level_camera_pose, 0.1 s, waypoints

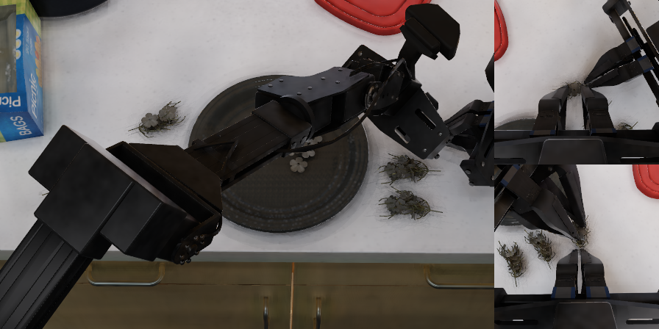R 209 834 496, -64 67 37, 50 0 86, 3. L 181 808 510, 51 78 36, 58 0 -82, 18. Camera 852, -3 88 48, 100 4 0
R552709374436567537550500586003 L545702378551578536558500418018

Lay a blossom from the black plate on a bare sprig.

R552709374436567537550501587000 L545702378551578536558500419013
